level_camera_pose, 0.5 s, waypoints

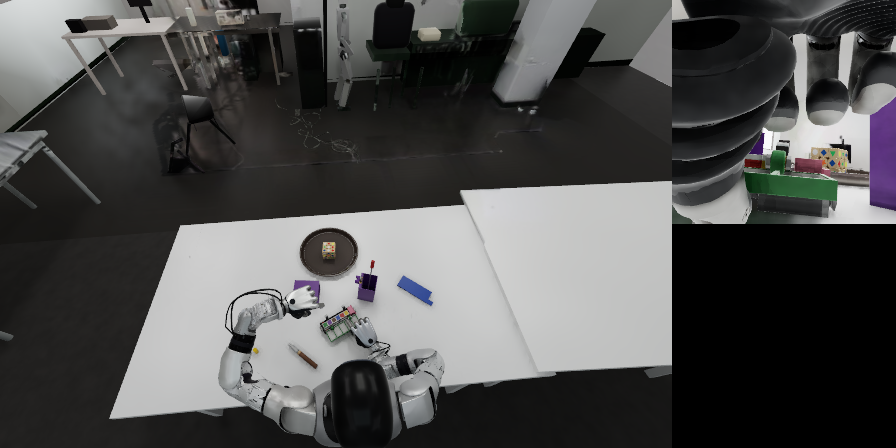R 37 1034 360, -45 69 57, 38 72 -57, 35, tips -8 -77 132, -9 -125 132, 4 -79 86, 19 -84 84, 33 -87 74. L -83 820 337, 27 95 15, 87 -31 38, 30, tips -12 75 135, -14 118 134, -1 79 85, 14 83 83, 28 83 77. Camera 1062, -1 77 64, 100 2 0
R509759340455569557538572443035t500500500i500500500m500500500r500500500l500500500 L479705334527595515587469538030t500500500i500500500m500500500r500500500l500500500

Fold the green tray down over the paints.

R509754339454569555538572442039i500501500 L479705334528595514587468538033t501501499i500498500
